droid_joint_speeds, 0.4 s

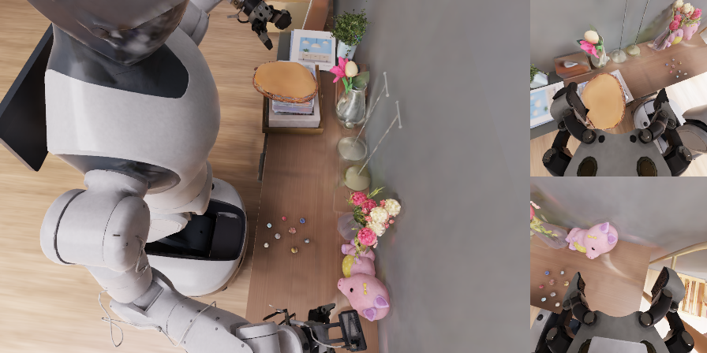R joints -87 -72 113 -116 -58 -25 67, 451 -355 229, 76 19 -62, 26 -97 2, 121. L joints 126 -70 -165 -128 -4 -42 -76, 235 449 380, 78 -32 -53, -33 -94 8, 119. Camera 270 -334 972, -5 44 -90, 99 11 0

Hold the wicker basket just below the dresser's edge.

[0.00, 0.00, 0.00, 0.00, 0.00, 0.00, 0.00, 0.00, 0.33, -0.61, 0.13, 0.28, -0.33, -0.21, 0.38, 0.16]
